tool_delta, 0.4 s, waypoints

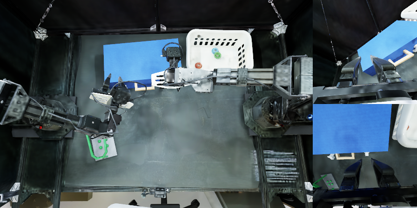R 30 745 255, -13 96 26, 99 12 6, 28. L -174 686 257, 3 25 97, 85 51 -16, 30. Camera 860, -2 98 22, 100 2 0

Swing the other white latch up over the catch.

R476512434523505502501 L463531481501487479501
